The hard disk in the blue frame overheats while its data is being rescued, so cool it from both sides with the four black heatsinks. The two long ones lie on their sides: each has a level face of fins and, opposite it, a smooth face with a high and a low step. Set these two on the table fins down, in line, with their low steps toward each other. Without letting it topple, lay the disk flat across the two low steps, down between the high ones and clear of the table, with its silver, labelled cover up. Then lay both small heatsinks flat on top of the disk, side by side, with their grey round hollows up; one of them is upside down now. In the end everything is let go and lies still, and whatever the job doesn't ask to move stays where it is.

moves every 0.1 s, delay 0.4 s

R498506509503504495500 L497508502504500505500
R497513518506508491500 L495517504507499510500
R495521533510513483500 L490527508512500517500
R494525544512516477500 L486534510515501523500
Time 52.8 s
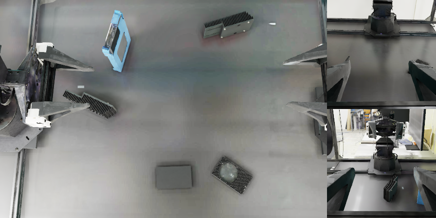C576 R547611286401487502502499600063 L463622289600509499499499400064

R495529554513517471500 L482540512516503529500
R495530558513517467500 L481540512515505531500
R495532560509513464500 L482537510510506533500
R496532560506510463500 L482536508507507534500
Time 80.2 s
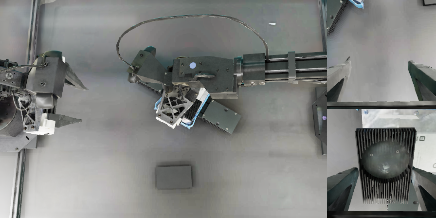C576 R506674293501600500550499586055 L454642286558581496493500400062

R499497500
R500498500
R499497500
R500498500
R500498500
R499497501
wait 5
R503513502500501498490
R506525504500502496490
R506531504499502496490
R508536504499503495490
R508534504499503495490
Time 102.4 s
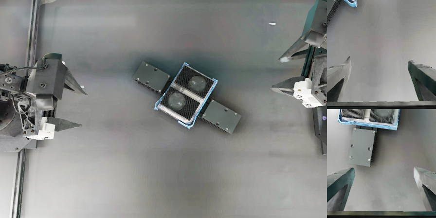C576 R554640300443581514538511592063 L454643283558581494495495400062

R500507499
R500505499
R500503499
hold
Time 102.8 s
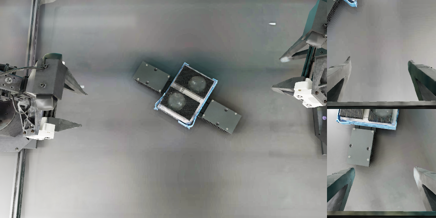C576 R554641301443581514538511592063 L454643283558581494495495400062

hold
hold
hold
hold
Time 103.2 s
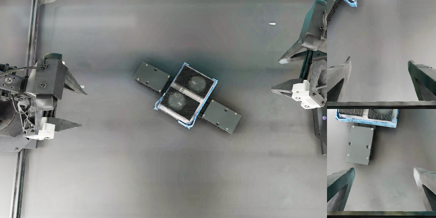C576 R554642300444582514538510592063 L454643283558581494495495400062

hold
hold
hold
hold
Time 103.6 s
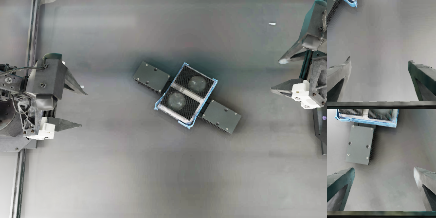C576 R554642300444582514538510592063 L454643283558581494495495400062

hold
hold
hold
hold
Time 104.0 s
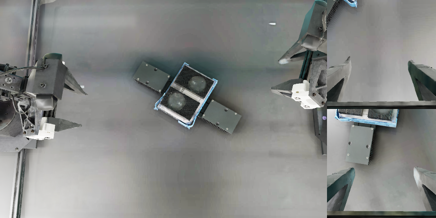C576 R554642300444582514538510592063 L454643283558581494495495400062

hold
hold
hold
hold
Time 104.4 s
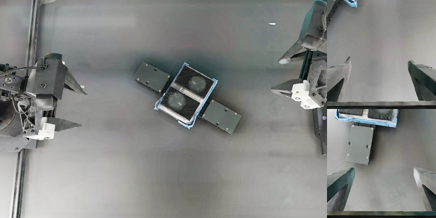C576 R554642300444582514538510592063 L454643283558581494495495400062

done
